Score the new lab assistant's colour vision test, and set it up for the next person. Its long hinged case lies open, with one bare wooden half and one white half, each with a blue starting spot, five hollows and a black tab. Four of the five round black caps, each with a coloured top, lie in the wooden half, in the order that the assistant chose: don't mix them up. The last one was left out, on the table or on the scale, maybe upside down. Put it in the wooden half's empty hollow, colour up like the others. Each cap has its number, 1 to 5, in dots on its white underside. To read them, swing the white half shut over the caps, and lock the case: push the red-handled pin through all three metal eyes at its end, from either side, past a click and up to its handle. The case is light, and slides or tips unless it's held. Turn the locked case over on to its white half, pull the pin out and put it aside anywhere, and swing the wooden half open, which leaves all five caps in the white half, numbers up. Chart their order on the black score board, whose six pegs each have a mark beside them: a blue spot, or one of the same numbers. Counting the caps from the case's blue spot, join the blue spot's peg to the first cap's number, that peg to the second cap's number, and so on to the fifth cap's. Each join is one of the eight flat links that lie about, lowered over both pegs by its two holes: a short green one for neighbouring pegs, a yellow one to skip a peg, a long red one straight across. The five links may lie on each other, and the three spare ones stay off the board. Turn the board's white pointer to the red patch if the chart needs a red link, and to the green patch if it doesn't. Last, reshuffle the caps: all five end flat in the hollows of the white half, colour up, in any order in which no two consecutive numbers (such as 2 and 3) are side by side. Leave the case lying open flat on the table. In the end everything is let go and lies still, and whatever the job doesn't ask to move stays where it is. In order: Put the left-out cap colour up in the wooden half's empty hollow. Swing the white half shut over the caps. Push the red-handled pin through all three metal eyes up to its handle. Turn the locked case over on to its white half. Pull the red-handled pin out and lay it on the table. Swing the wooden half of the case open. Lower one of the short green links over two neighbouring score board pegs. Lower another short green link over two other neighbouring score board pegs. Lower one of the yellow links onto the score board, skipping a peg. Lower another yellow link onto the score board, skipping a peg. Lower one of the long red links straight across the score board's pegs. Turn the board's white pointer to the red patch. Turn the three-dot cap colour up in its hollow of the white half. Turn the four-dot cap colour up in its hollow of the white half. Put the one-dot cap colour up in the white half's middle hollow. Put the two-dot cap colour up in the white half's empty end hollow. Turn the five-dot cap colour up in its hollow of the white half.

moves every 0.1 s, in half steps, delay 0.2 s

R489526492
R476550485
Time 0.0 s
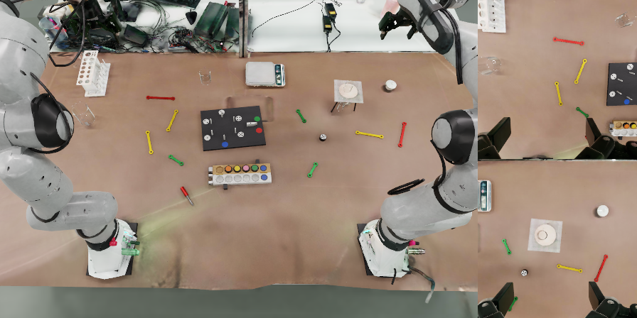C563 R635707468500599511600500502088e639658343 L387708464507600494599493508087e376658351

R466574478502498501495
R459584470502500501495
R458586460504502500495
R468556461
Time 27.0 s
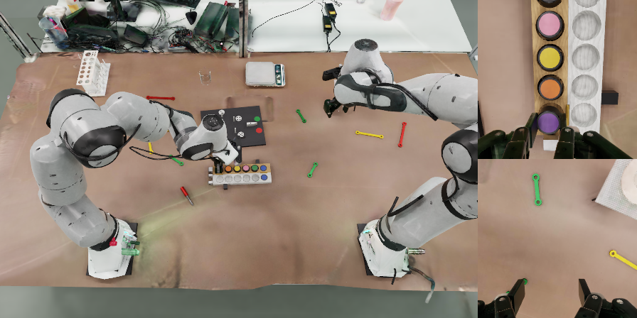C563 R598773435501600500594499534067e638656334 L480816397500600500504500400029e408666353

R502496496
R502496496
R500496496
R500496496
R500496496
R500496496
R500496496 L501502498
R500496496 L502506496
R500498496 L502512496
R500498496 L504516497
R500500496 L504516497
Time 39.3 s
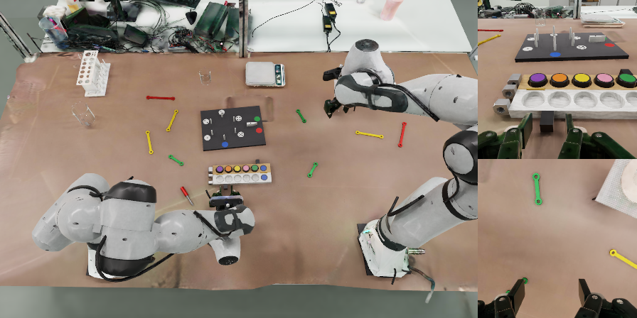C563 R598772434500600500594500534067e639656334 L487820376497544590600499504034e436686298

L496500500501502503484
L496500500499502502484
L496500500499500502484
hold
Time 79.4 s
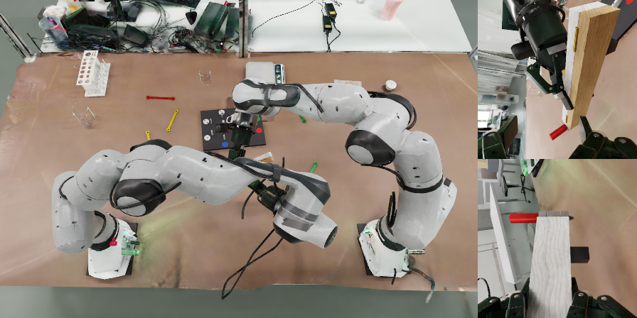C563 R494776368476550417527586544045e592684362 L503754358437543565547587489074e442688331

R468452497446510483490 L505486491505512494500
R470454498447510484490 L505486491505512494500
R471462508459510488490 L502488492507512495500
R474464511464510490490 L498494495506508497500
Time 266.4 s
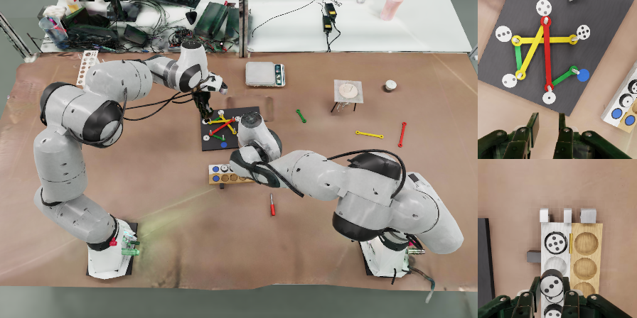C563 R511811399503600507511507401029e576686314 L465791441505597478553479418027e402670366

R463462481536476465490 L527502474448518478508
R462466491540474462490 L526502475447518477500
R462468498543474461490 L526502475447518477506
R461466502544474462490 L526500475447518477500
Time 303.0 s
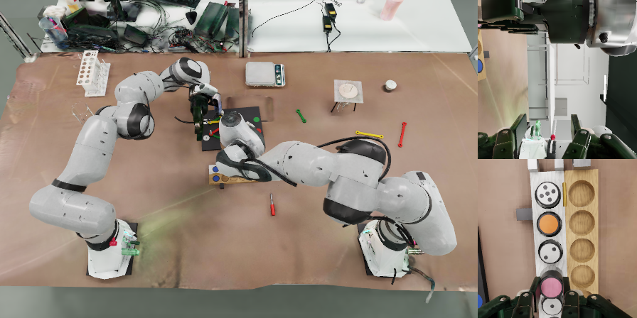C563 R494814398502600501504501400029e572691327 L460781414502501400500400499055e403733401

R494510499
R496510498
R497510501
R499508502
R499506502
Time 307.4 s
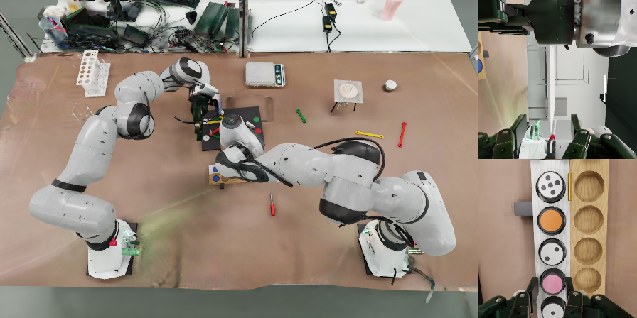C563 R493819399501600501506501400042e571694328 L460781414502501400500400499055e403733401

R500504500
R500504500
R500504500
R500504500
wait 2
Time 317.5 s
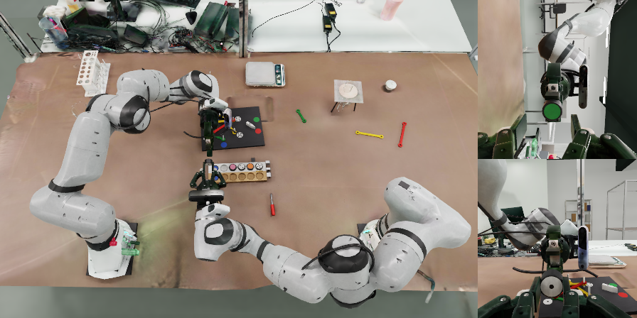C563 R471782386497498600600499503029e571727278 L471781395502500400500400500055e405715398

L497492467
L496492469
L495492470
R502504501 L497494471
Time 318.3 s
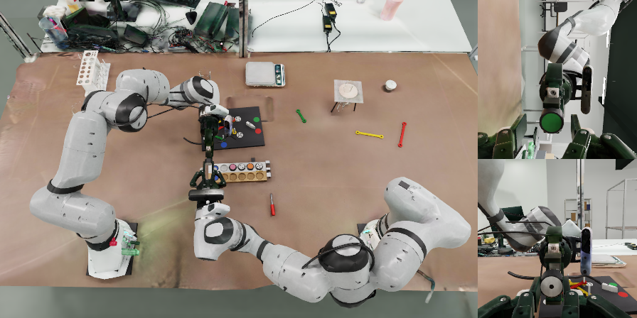C563 R471782386498499600600500502029e571727278 L471781388502500400503400500055e405709396

L499496497501500494500
L499496497501500494500
L499496497
hold
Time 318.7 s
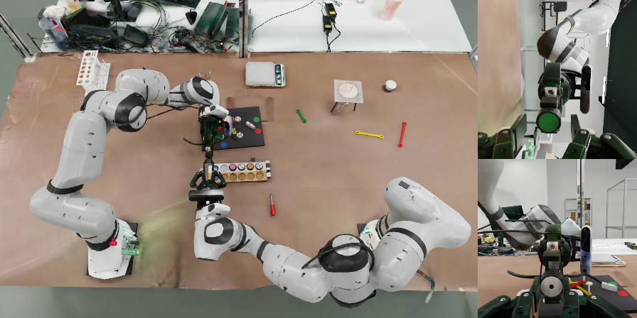C563 R471782386498499600600500502029e571727278 L471781387501500400502400500055e405708395

hold
L501500498
hold
hold
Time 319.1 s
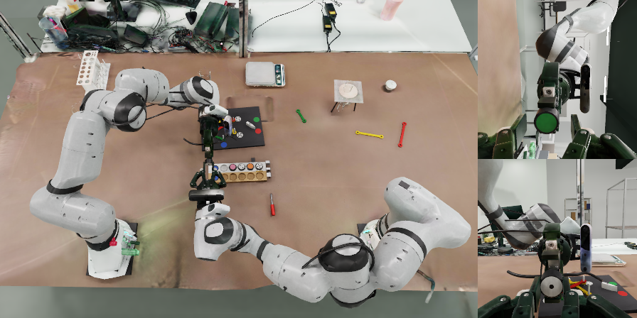C563 R471782386498499600600500502029e571727278 L471780387501500400500400500055e404707395

L500502500500500500460
L500502500500500500460
L500502500500500500460
L500502500500500500461
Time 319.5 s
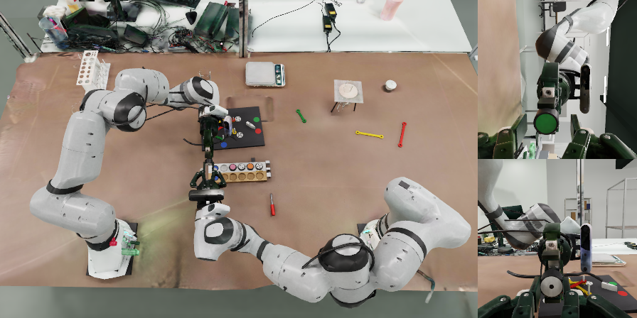C563 R471782386498499600600500502029e571727278 L471780386501500400500400500046e404707395

L498498499500500500470
L498498499500500500470
L498498499500500500470
hold
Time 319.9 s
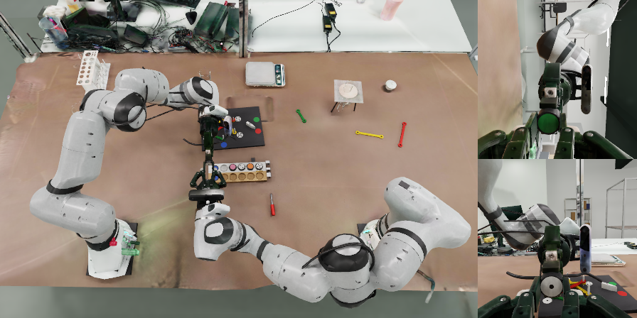C563 R471782386498499600600500502029e571727278 L471781387502501400500400499029e404707395

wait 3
R500502500500498500527
R500502500500498500527
R500502500500498500527
R500500500500500500521
R499498502500500500508
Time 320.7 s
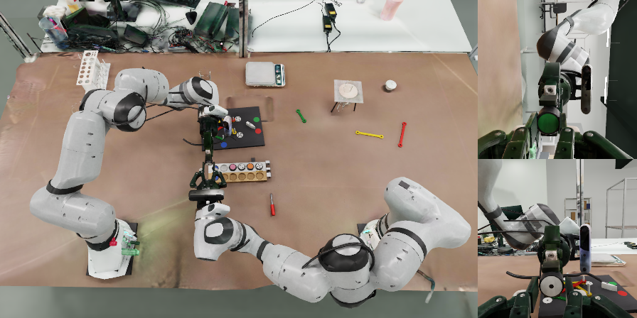C563 R471782386498500600600500502042e571727278 L471781386502501400500400499029e404706395

hold
hold
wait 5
R501500471 L500502525
R503500443 L500502552
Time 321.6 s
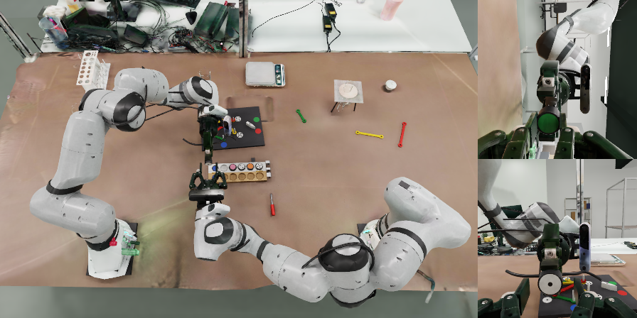C563 R471782386498500600600500502056e571727278 L471780386502501400500400499029e404706395

R521504439491510509500 L501502550
R540508444482520518500 L505506543
R556508462474528525500 L507510526
R561508478469532529500 L506510514
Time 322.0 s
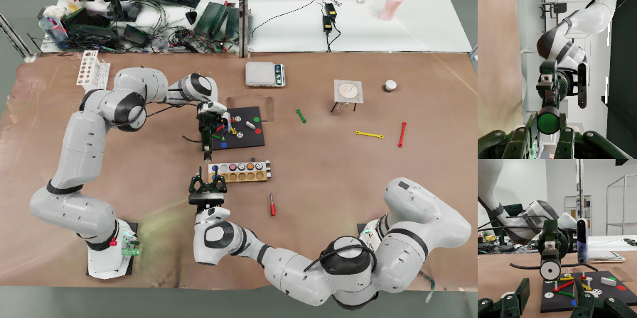C563 R472783381499502600600502501056e573726277 L470779390502501400499400499029e404707395

R566508487465534532500 L505508512
R571512490465536533500 L505504512
R574516491465536533500 L506504510
R575518490465538533500 L505504507
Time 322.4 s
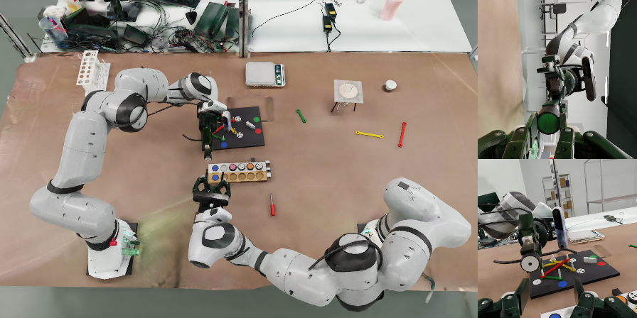C563 R478784378511518598598514486056e574719277 L470780392502501400499400499029e404710396

R574520487466538534500 L503502504
R573522486466538534500
R569522489467538533500
R566524490465536532500 L496500500
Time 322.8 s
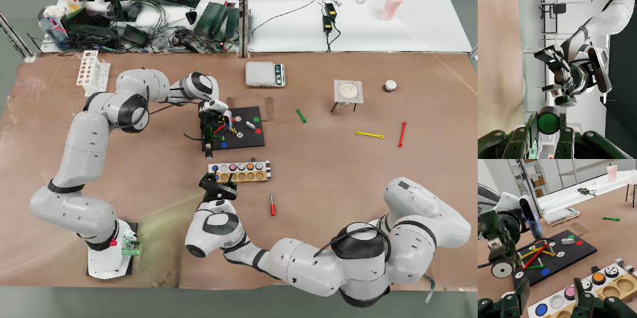C563 R487786378522537590591525467056e575710280 L472781393502500400500400500029e405712397

R559526495465536532500 L494500499
R553528498465536533500 L494500499
R544530503464536535500 L494500499
R538532504464536535500 L494500499
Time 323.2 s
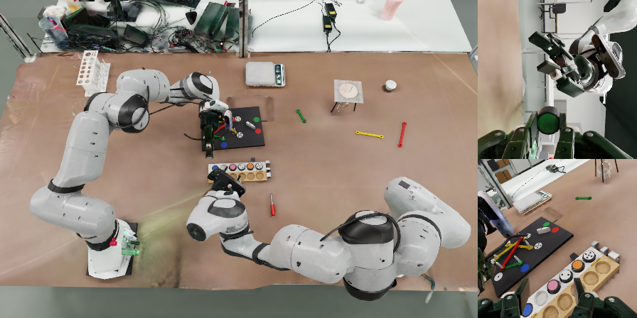C563 R495788379530555578580531448056e577701285 L472781393502500400500400500029e405712397

R534532509464536535500 L494500499
R528534510465536533500 L494500499
R523536512466536534500 L496498498
R518536514466536534500 L496498498
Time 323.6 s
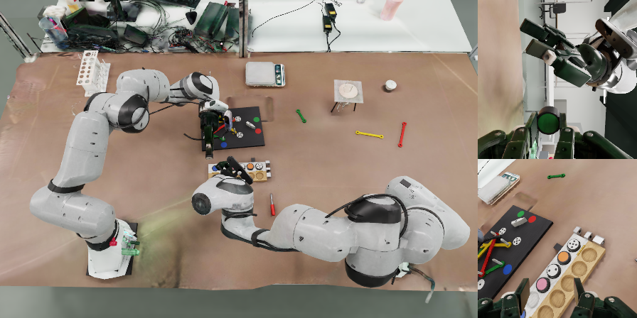C563 R500792382531573561564531430056e578693292 L472781393502500400500400500029e405712397

R513538518465536533500
R509538521465536532500
R506536523465536532500
R503536524464534531500e507470587
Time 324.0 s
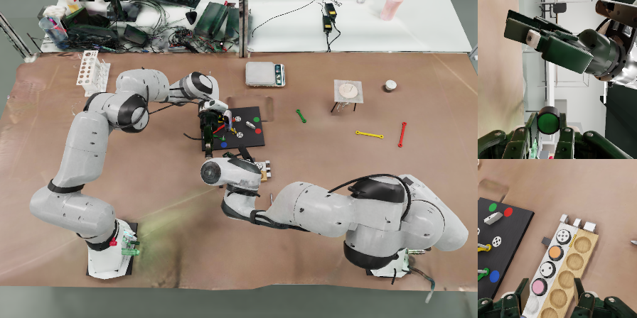C563 R502797387526587543546528416056e578687302 L471781393502501400500400499029e405712397

R501534523464532531500e509472586
R501534523461530532500
R502534522464528531500
R501532519466526527500
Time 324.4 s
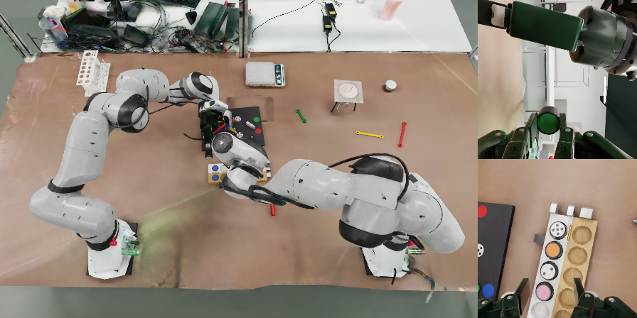C563 R503803394517596524525519405056e578685313 L471781393502500400500400500029e405712397

R500526509473520522500
R497526496481512515500
R496526487486506509500
R494526481490502506500
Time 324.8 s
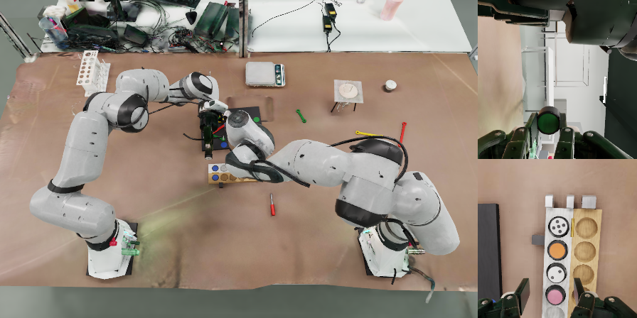C563 R504807400506600508510507401056e578683323 L471780393502500400500400500029e405712397

R496526482491502504500
R498528486492502503500 L502504501
R500528491492502503500 L502504501
R501530494494502503500 L502504501
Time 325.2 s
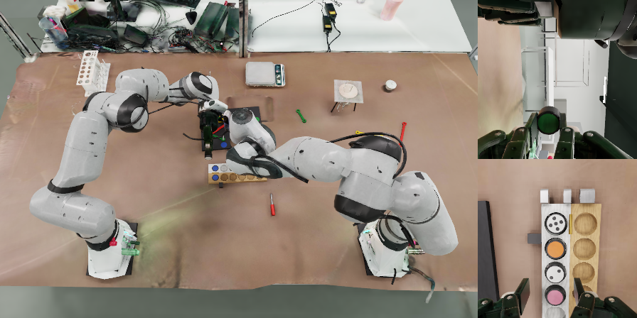C563 R503809400502600504507504400056e578683326 L471780393502500400500400500029e404711397

R500528496
R499524493
R497520492
R497518492
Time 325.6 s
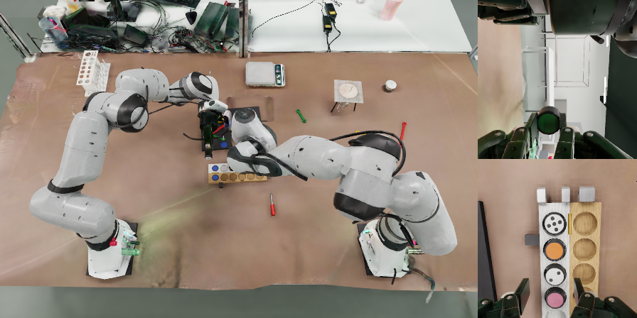C563 R504811400500600502505502400056e578684327 L471780393502501400500400499029e404711397

R497516492
R497516492
R498516495
R499514497
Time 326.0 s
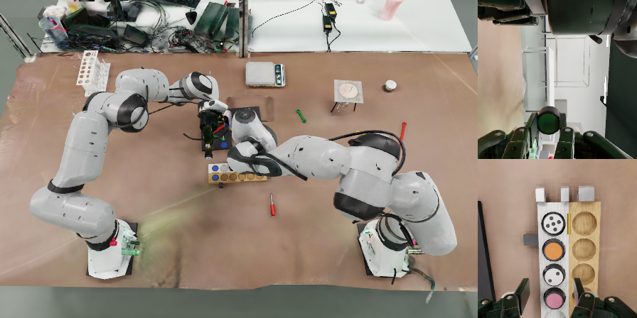C563 R503812399500600501505501400056e578684327 L471780393502501400500400499029e404711397

R499510502
R498506504
R496500503
R495498502
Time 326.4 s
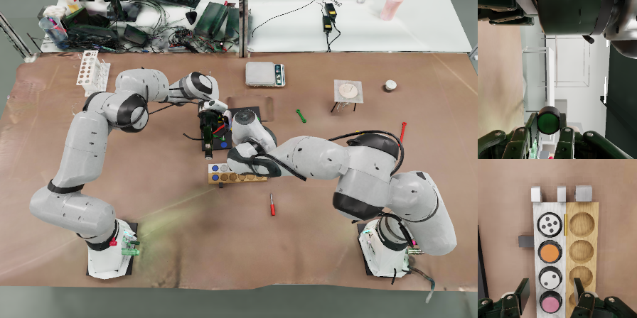C563 R504814399500600500506500400056e577684328 L471780393502501400500400499029e404711397

R495496502
R495496502
R495498502
hold
hold
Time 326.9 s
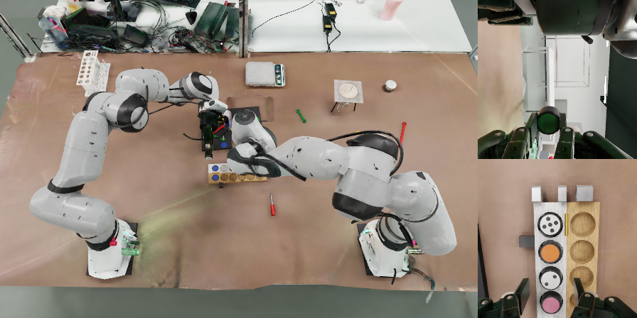C563 R504814399500600501506501400056e577685328 L471780393502501400500400499029e404711397

hold
hold
hold
hold
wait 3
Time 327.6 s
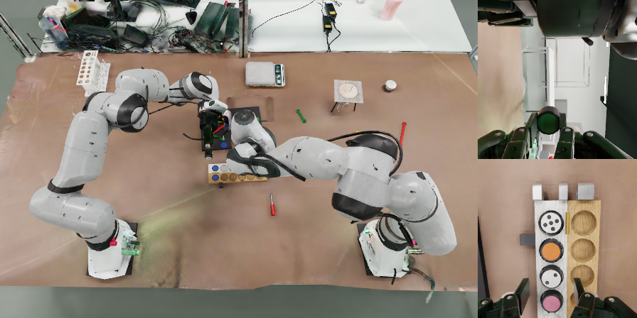C563 R503814399500600501506501400056e577685328 L471781393502501400500400499029e404711397

R499510502
R498524504498504499500
R498534504
R498540504
R496530503
R495518502
R493508501
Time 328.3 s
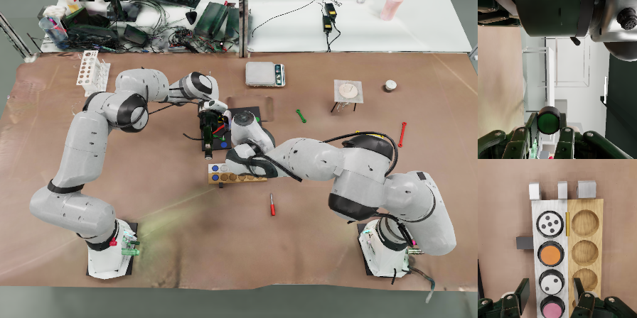C563 R504818399501600500504500400056e575687328 L471781393502501400500400499029e404711397

R493502501
R496500500
hold
hold
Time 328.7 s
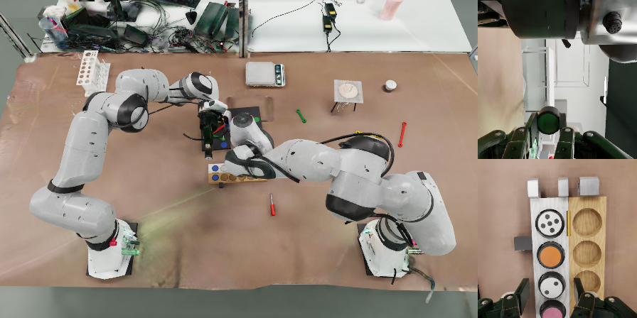C563 R503820399501600500504500400056e574689329 L471781393502501400500400499029e404712397

R500502500
hold
hold
hold
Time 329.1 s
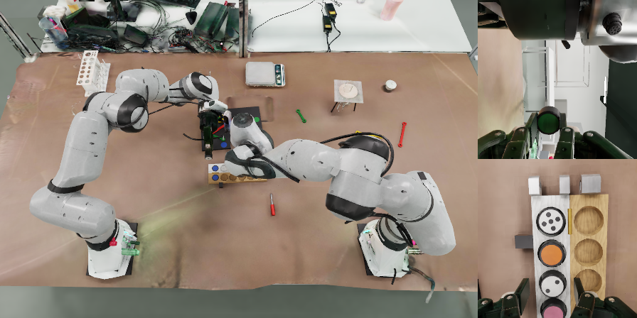C563 R503820400501600500504500400056e574689329 L471781393502501400500400499029e404712397

R501502498
R501502498500500500460
R503502499500500500460
R503500499500500500460
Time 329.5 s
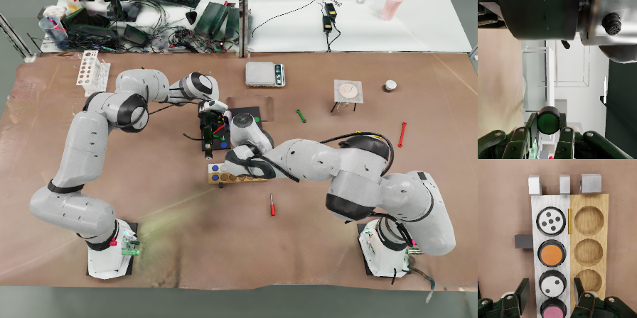C563 R503820400500600500504500400056e574689329 L471781393502501400500400499029e405712397

R503500499500500500460
R503500499501500498471
R503500499501500498471
R503500499501500498471
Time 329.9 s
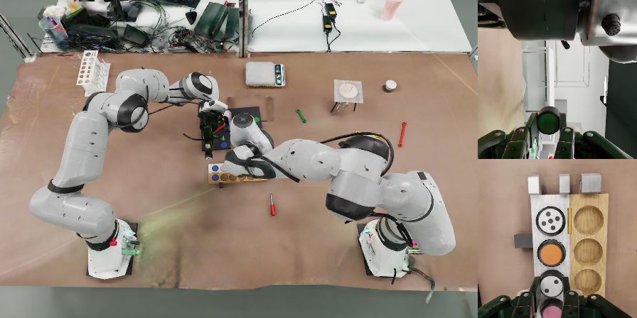C563 R502820399500600500504500400029e574689329 L471781393502501400500400499029e405712397

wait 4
R503486499
R503472499
R503444495505496496490
R504414488508492493490
R504416484506494492490
R506422467512490486490
R511436456518484478490
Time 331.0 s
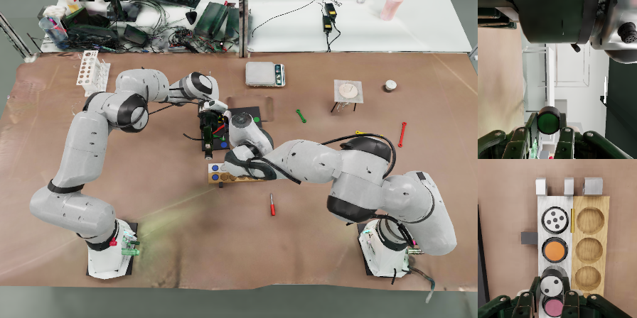C563 R502815400502600504508504400029e575688327 L471781393502501400500400499029e405712397

R513448448526478471490
R513452444530476468490
R515454445531476467490 L506506501509500500490
R518454453533476467490 L515512501518500500490
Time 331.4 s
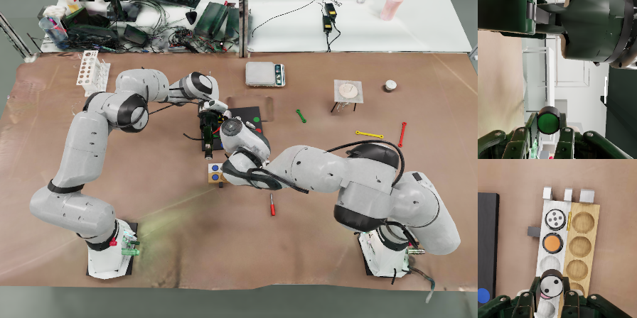C563 R501807395510598515520512403029e577685320 L471781393502501400500400499029e405711397

R518456462535476468490 L526520502535500502490
R514458469537476468490 L530524502546502502490
R512460472537476468490 L531522501555502504490
R508460477540474467490 L526520498559502504490
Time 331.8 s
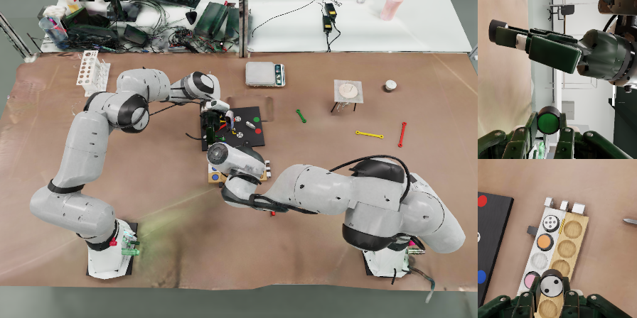C563 R501801386521593531538522410029e579684309 L474784394503509400500400491029e406710396

R499460481542474468490 L520520492559502504490
R491458486542474468490 L514522491558500505490
R482456491543474469490e489544443 L512524490556500505490
R475456496545474469490 L510526489556500505490
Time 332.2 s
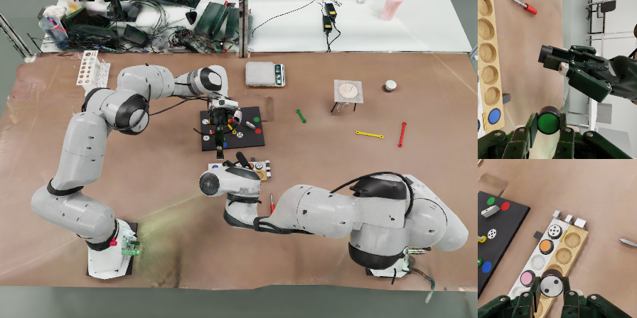C563 R502797379528582549556528422029e580686299 L483789396503537407500407463029e409700390

R469456499544474471490 L509528491556500505490
R464458499544474471490 L509528491557498507490
R460458504545474469490 L509528491557498507490
R456458506545472469490 L507526490557496507490
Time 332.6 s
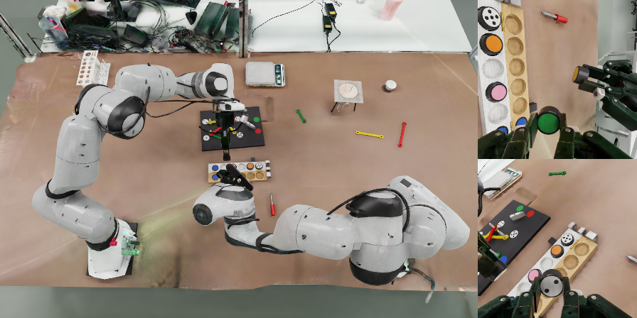C563 R499793376530568567572530438029e579692292 L489794397503562422500422438029e411689381

R450460510544470467490 L506526492556494509490
R444460512544470467490 L505524494556494509490
R441458514544470467490 L506524497556494509490
R435458516544470467490 L506524497557492507490
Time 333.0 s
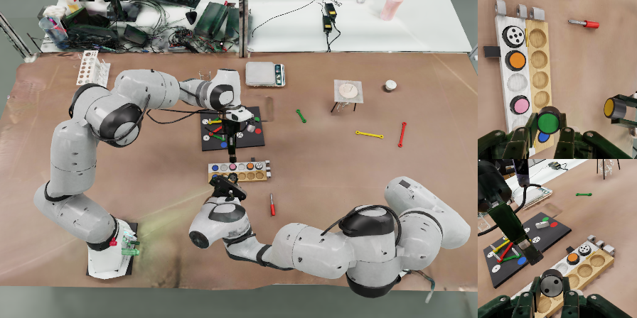C563 R493791374527551582585528455029e577700285 L495799398502582443499443418029e412680372

R435458516544470467490 L508524497557492507490
R434456515544468467490 L508524497555492506490
R433456512543468469490 L507528499556492505490
R433456508543468469490 L509532500555492504490
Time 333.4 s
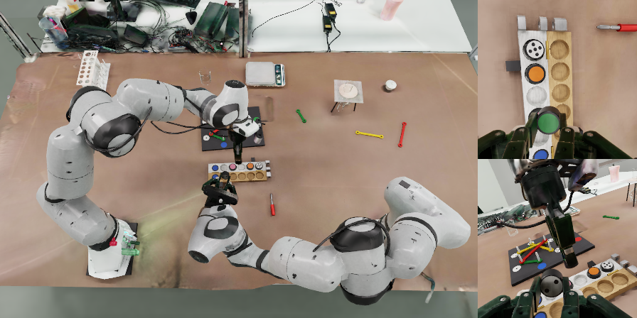C563 R486789375519532593594520474029e574709281 L501803399501595469500469405029e414675363

R433458512542470472490 L499544497542492502490
R437460517538472475490 L491550495529492501490
R442464520533474479490 L485550499517490502490
R456468515524482485490 L482538504510490503490
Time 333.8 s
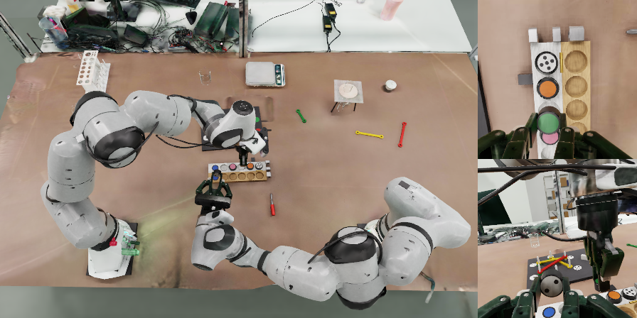C563 R478786377508513599599508491029e573717279 L505809399501600494500494400029e418674357

R467470521518488491490 L484526505506490501490
R475470523513492496490 L487516504504492500490
R477470526511492497490 L488508501502492501490
R479474527508494497490 L488506498502492501490
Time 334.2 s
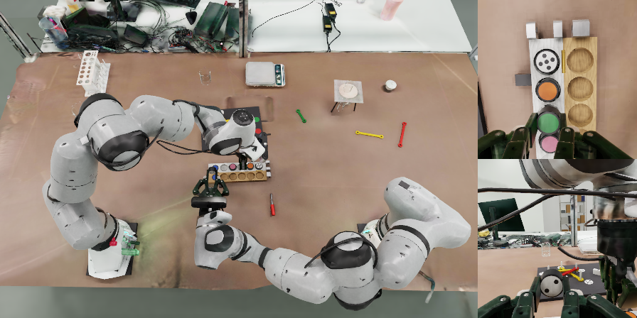C563 R474786379501504600600501499029e572723278 L505814399500600499501499400029e420675356

R483478529508494497490 L488506498502492501490
R484480530508496497490 L488506498502494501490
R484480530508496497490 L490504497
R485480528508496497490 L492502498
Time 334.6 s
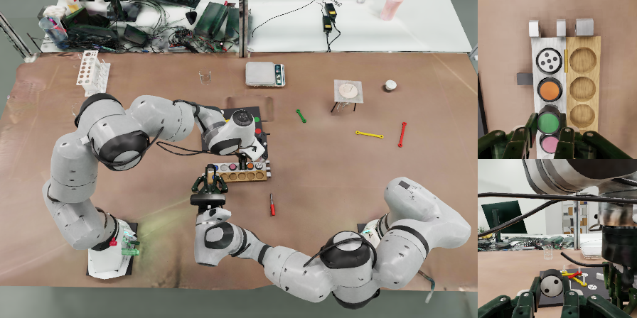C563 R473785382499503600600501500029e572723278 L504814400500600500503500400029e420675356

R484480521508494497490 L496498498
R485480517507494499490 L498496499
R486480510507496499490 L500494500
R488480510507496499490 L500494500
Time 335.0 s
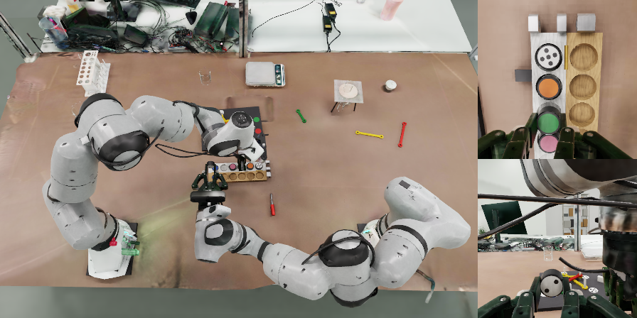C563 R473785385499502600600500501029e571724279 L503815399500600500504500400029e420675356

R488480510507496499490 L498494499
R488480510507496499490 L498494499
R489484508 L498496499
R493490505
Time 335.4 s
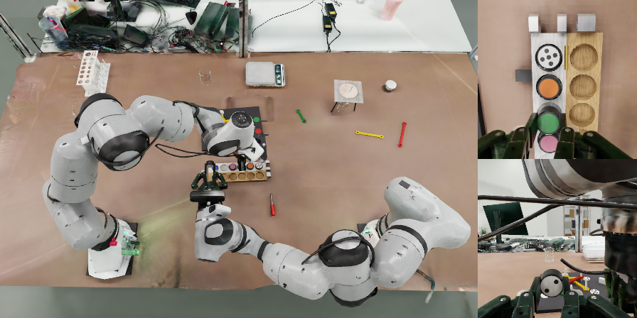C563 R472784385498501600600499502029e571724279 L503815399500600500504500400029e420675356

R495496502
hold
hold
hold
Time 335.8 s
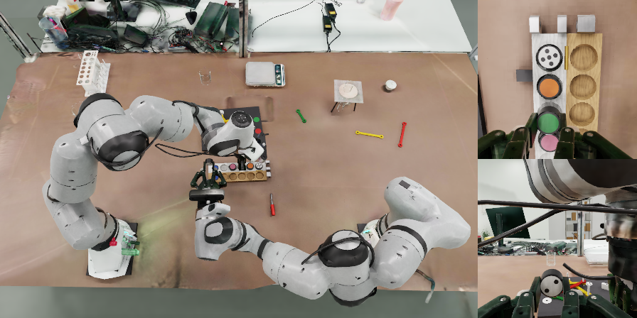C563 R471782386497499600600499503029e571724280 L503815399500600500504500400029e420674356

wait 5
L502506501
L502512501
L504516502
L504522505
L504522505
L506520505
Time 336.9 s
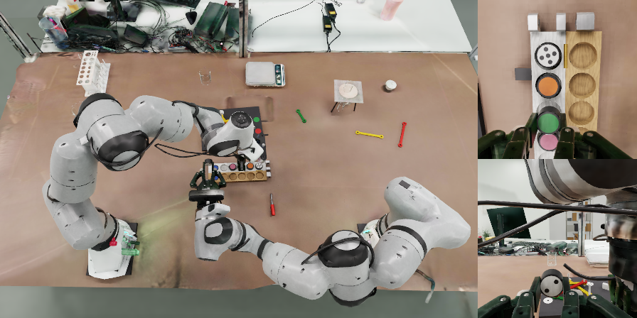C563 R471782386497499600600499503029e571725280 L503815399500600500504500400029e420674356

L509520505
L509518505
L511518506
L511518506
L509516505
L509512505
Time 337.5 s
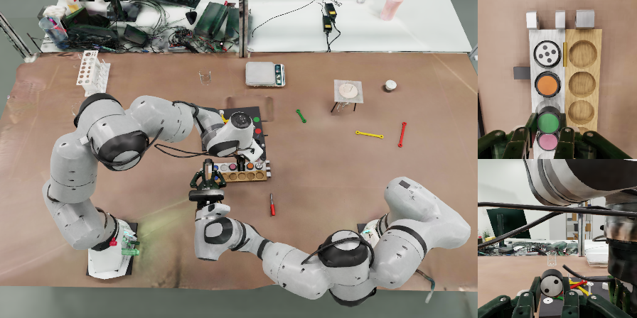C563 R471782386497499600600499503029e571725280 L502816399499600500504500400029e420675356

L508506506
L506504505
L505502503
L504498502
